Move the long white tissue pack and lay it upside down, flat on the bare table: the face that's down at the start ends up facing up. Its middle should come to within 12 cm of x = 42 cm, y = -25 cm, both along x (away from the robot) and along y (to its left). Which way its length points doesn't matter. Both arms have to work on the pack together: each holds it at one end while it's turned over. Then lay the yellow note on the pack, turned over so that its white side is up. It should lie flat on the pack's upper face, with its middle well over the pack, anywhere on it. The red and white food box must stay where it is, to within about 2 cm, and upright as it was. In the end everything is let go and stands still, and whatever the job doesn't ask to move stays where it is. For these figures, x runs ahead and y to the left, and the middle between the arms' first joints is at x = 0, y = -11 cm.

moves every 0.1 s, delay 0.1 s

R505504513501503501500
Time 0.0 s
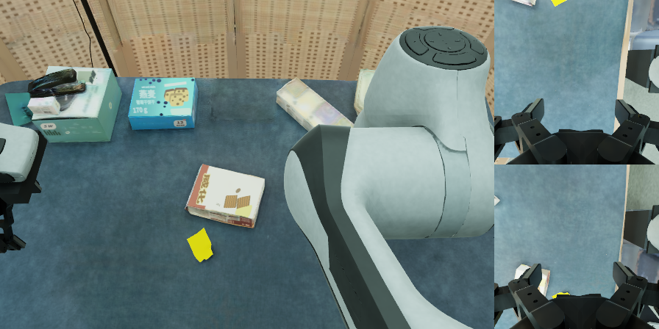C558 R540641314500600500503500400085e543557197 L415642311500600498502498400085e418557194

R510508527501506503500
R513512535501507504500
R512512534501507504500
R510509531502507504500
R507506521501505503500
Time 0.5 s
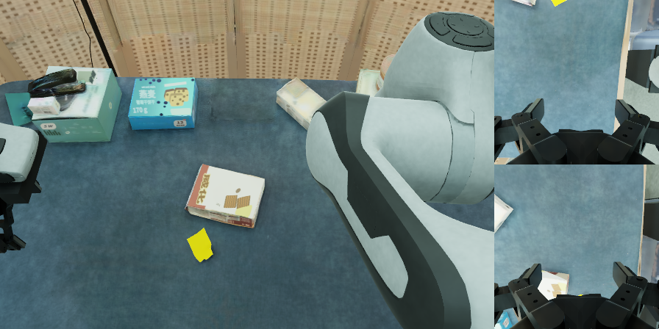C558 R545646328495600503491502400085e543552210 L415642311500600498502498400085e418557194

R508509523500505503500
R508511527501506503500
R512514533502508504500
R508510523501505503500
R506509521501505503500
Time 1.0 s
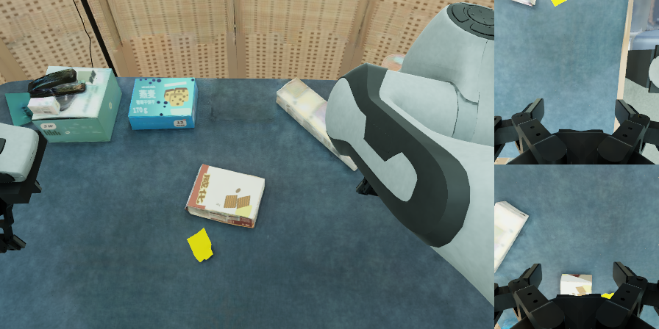C558 R551651341489599506479504402085e544549225 L415642311500600498502498400085e418557194

R507511525502507504500
R512517532502508504500
R509514523500506503500
R506511521501506503500
R507513524502508504500
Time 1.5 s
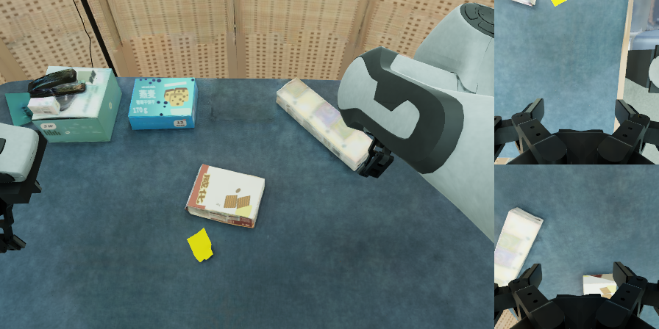C558 R555658352485598510468504405085e545549238 L415642311500600498502498400085e418557194

R511520530502509505500
R508516522501505503500
R506513520502506503500
R506515521502509505500
R510524527502509505500
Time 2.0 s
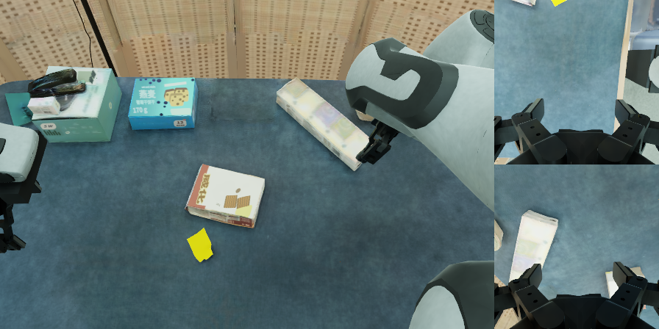C558 R559665365480597516453505412085e547551252 L415642311500600498502498400085e418557194

R507519522501506503500
R504516519502507504500
R505518519503509506500
R509529524503510505500
R506522518501506503500
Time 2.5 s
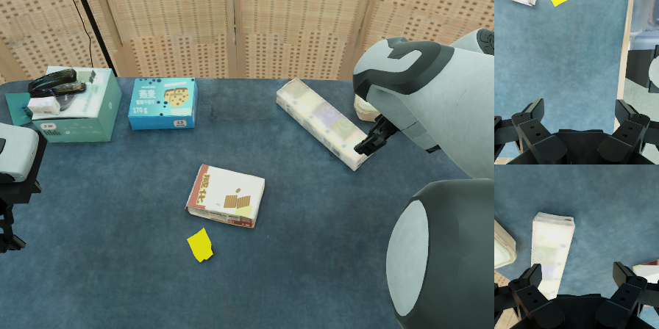C558 R564676375475594524439504421085e548556265 L415642311500600498502498400085e418557194

R502518516502506504500
R504520516503510506500
R508531518503510505500
R504523514501506503500
R500513511501503502500
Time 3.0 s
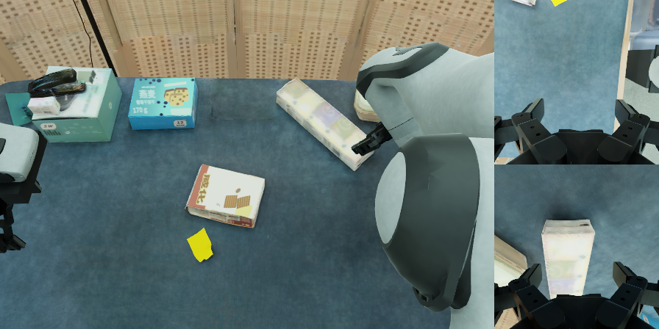C558 R567690383473591530427501432085e550563278 L415642311500600498502498400085e418557194

R501511507
R502518506501501501500
R502517507
R500509506501501501500
R501506504
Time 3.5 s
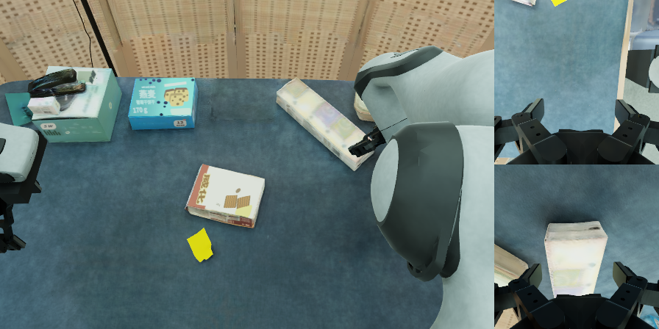C558 R568696387472590532425501434085e552567284 L415642311500600498502498400085e418557194

R501507503
R501508504500501500500
R500508504
R500508504
R500505503
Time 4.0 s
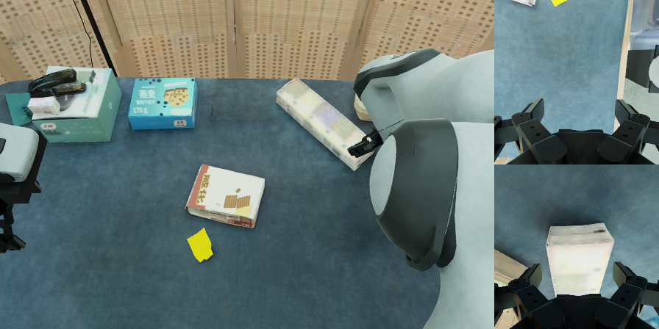C558 R569700388472590533424500435085e553570286 L415642311500600498502498400085e418557194

R501502502
hold
hold
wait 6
R499502500500501500500
R498502499
